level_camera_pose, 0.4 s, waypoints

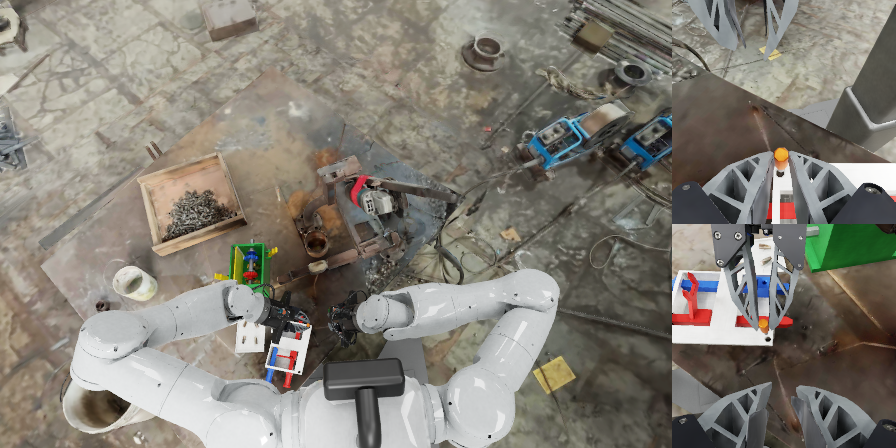R -12 1071 176, -53 84 10, 18 0 98, 20. L -97 1110 170, 69 71 -14, -19 0 -98, 9. Camera 1213, -1 91 41, 100 1 0
R497768294447584510518500598020 L476778292569571486481500402009

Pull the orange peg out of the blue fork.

L476780293569571487482500402000
